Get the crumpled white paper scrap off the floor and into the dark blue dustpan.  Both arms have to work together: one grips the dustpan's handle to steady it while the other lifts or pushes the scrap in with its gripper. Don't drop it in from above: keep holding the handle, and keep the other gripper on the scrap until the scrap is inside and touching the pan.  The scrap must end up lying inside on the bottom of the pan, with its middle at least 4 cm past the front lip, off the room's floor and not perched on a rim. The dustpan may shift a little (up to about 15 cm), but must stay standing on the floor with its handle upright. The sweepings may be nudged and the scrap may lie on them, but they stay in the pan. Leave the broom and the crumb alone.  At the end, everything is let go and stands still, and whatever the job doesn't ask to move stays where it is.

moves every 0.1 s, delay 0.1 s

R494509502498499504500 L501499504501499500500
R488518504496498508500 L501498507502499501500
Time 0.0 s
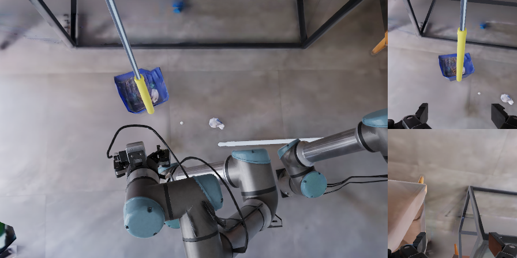C580 R732667348494585553402503482087 L482703265490589545598500521088

R479526507493496512500 L502497514504498502500
R472530508492495514500 L504496519506497502500
R468531510492494514500 L505495525508496503500
R467531511492493514500 L506494530509495503500
R467530515493492511500 L506493534510494504500
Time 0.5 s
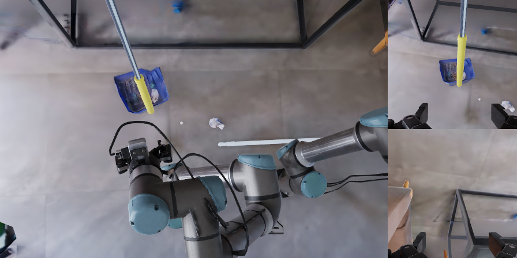C580 R726674350482587547403491479087 L483702269488586549597501523088

R467528518495492509500 L506493536511494504500
R468527520497492505500 L507493538511494504500
R469525521498492502500 L507494539511494504500
R465529521499492500500 L506494540512494504500
R460533521500491499500 L506495541512494504500
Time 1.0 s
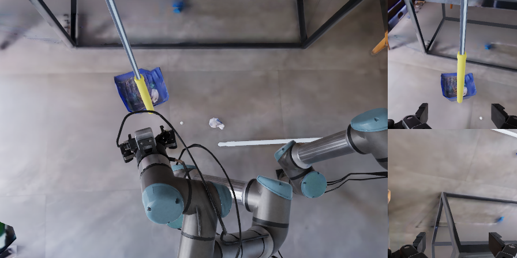C580 R717683355471587540406481472087 L485700279481580557595502530088

R451542518501489498500 L505496543513494504500
R443548516501488498500 L504497544513493504500
R434556510501486498500 L502499547514493504500
R427561505501485497500 L501500549515492505500
R423565498501484497500 L499503550515492505500
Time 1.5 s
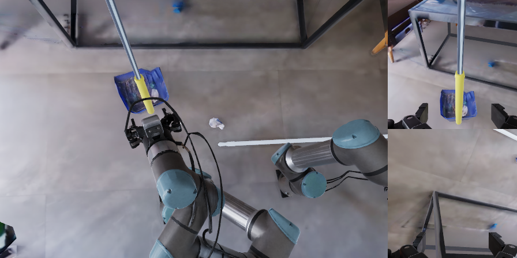C580 R702695361468587537410483461087 L486699292473571565593502536088

R420566492502484497500 L498505550515492505500
R420567486502484497500 L496508546514492504500
R419567482502484497500 L494510541513493504500
R420567478502483497500 L493510534511494503500
R420566475501483497500 L493511528509495503500
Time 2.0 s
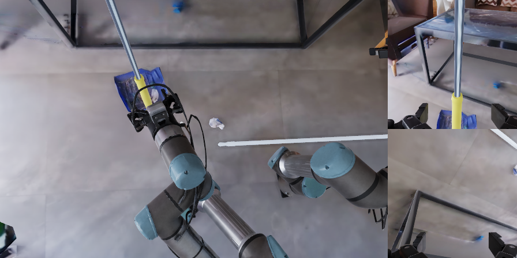C580 R678715359464588532417486446087 L484701306464560572590501544088

R421566472501483497500 L494509520507496502500
R422565469501483497500 L495507514505497502500
R423565467502483497500 L497505509503498501500
R424565465502483497500 L498503505
R424565464502483497500 L499502503
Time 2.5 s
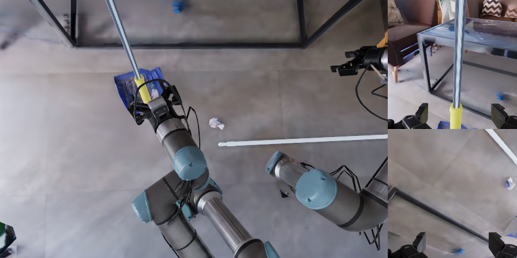C580 R654735351462588527427489432087 L483703312460554574588499548088

R425564463502484497500 L499501502
R425564461501484497500
R426564460501484497500
R426565460501483497500
R427565459502483497500
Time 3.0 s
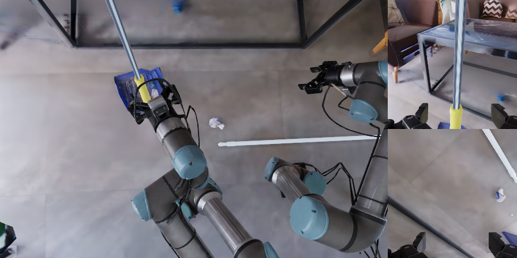C580 R631754340460589521440492420087 L483703312460553574588499548088

R428566459502483497500
R428566458502483497500
R429566458502484497500
R429566457501484497500
R430567458501484497500
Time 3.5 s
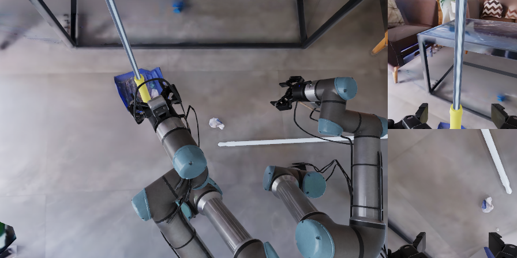C580 R609774328460590516455495411087 L482703313460553574588499548088

R431568458501483497500
R432570459501483497500
R433571459502483497500
R437571462502484497500
R440570465502485497500
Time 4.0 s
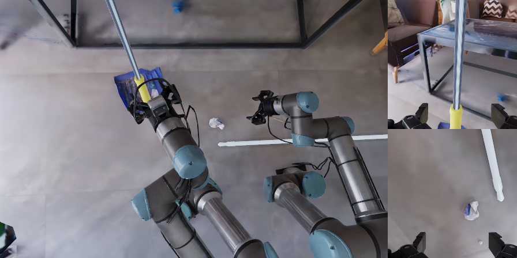C580 R588795316460591510471497404087 L482704313460553574588499548088

R448565471501486497500
R454560476501488498500
R464552483501490498500
R471545488501492499500
R480534492501494499500
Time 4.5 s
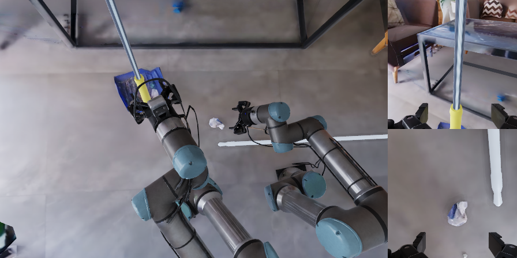C580 R573814308462592505484499401087 L482704313460553574588499548088

R486526495500495499500
R491516497500497499500
R495510498
R497505499
R499502500
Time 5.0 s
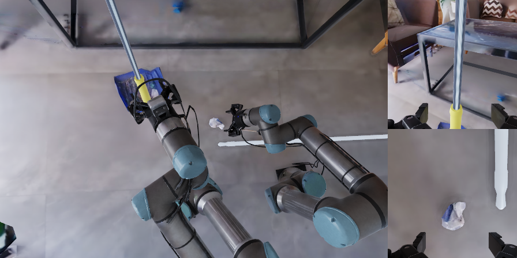C580 R569821307463593504489500401087 L482704313460553574588499548088

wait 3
R498505502 L498503504
R496509503 L496506509
R492518504 L491512517
R489526504500499500500 L487517525
R486534503 L483522532
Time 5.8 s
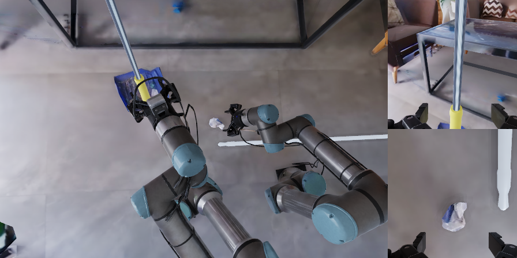C580 R568824307463593504489500401087 L482705314460553574588499548088

R484541502 L480526537
R484542502 L480527538
R484541501 L480527537
R486536501 L482524533500500500478
R488531500 L485521528500500500478
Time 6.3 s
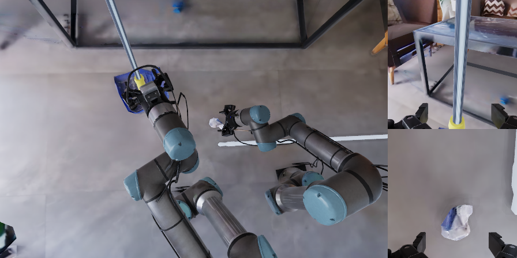C580 R563835308463593503490500400087 L476712325460553574588499548088

R490524500500499500460 L488516522500500500460
R493519500500499500460 L491512517500500500460
R495512500500499500460 L494508511500500500460
R497507500 L497505507500500500460
R498503500500500500460 L498503504500500500460
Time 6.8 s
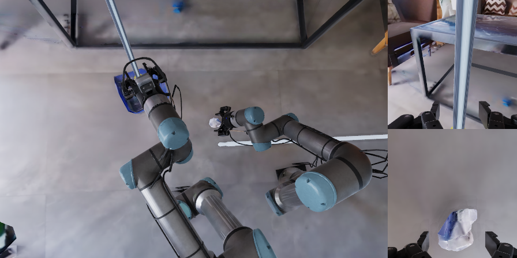C580 R560842308463593503491500400073 L473717331460553574588499548053

R499501500500500500460 L499501502500500500460
R499501500500500500460 L499501501500500500460
R499500500500500500460 L500500501500500500466
R499500501500500500460 L500500501500500500478
R500500501500500501460 L500500501500500500480
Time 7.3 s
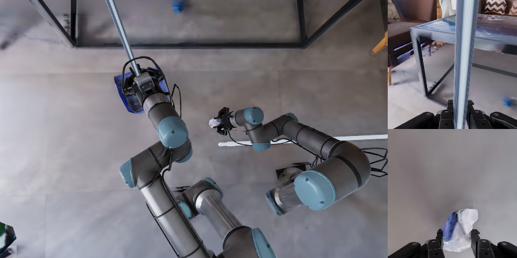C580 R560843308463593503491500400041 L472717332460554574588499548020

R500500501500500500460 L500500500500500500480
R499494501500500500460 L500500500500500500480
R499488501 L500501500
R496475502
R493464504
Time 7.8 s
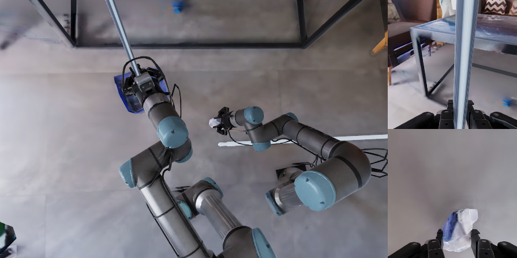C580 R560842308463593503491499400041 L472717332460553574588499548020

R484451509501499500490
R476442514501497500490
R462437521501494499490
R451435527500492498490
R440440532500490497490
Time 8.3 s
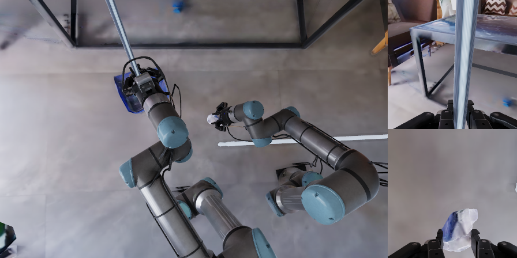C580 R554828312463593503493500400041 L472717332460553574588499548020

R432444536500489497490
R426453538500489497490
R422459540500488497490
R418466541500488497490
R416472541500488497490
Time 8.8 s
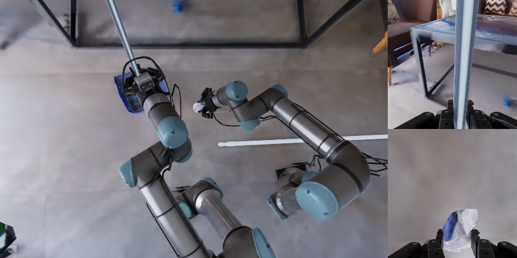C580 R534812323466594499504500400041 L472717332460553574588499548020

R413478541500488497490
R412483541500488497490
R411489540500489497490
R410494539500489496490
R411500536500489497490
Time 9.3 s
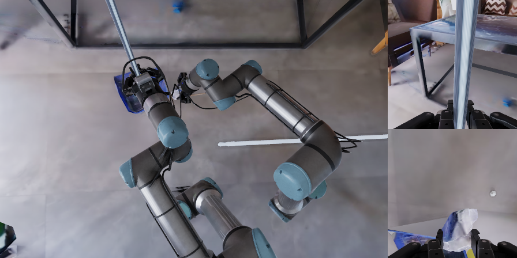C580 R508805336469595495517500401041 L472717332460553574588499548020

R413505533501489497490
R417512529501489497490
R420517526500489497490
R425525521500490497490
R428532518500490497490
